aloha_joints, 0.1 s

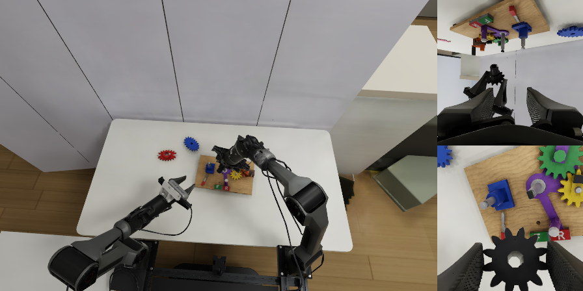R joints 40 109 -86 9 54 55, 342 -18 168, 14 31 -94, -37 -86 -34, 53. L joints -24 65 -10 27 -33 -19, 244 123 186, 71 -62 -34, 65 76 -2, 44. Camera -95 6 1091, 49 0 -87, 3 -100 1
[-0.416, 1.140, -0.170, 0.466, -0.579, -0.324, 0.44, 0.695, 1.896, -1.507, 0.150, 0.947, 0.955, 0.53]

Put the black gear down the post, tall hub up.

[-0.405, 1.279, -0.216, 0.599, -0.752, -0.442, 0.44, 0.654, 1.813, -1.442, 0.316, 0.980, 0.873, 0.12]
